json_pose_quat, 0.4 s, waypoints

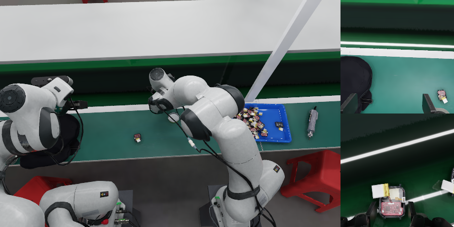R 628 0 12, 28 -8 -96, -27 -96 0, 48. L 347 371 386, 46 2 -89, 4 -100 0, 90. Camera -99 6 1113, 48 -3 -88, -6 -100 1
{"right": {"position": [0.628, 0.000, 0.012], "rotation": [0.022, 0.980, -0.136, 0.144], "gripper": 0.048}, "left": {"position": [0.347, 0.371, 0.386], "rotation": [0.004, -0.971, -0.018, -0.238], "gripper": 0.090}}

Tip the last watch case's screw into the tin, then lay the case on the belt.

{"right": {"position": [0.593, 0.004, 0.053], "rotation": [0.039, 0.947, -0.130, 0.291], "gripper": 0.062}}
